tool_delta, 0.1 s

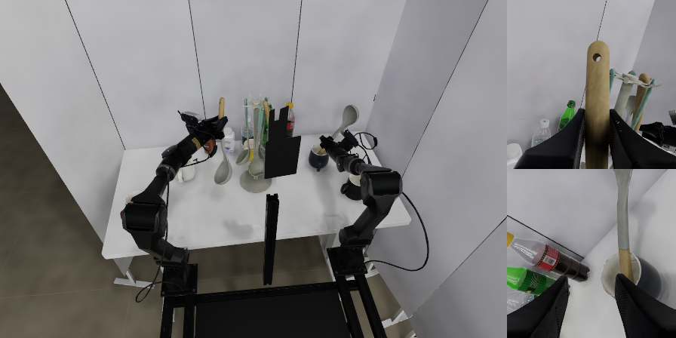R 305 863 992, -11 39 92, 69 69 -21, 43. L -111 663 891, 63 -9 77, 74 -22 -63, 21. Camera 1044, 0 71 70, 100 0 0

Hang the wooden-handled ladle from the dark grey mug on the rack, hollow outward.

R531541537515510494501 L507516502479489527479
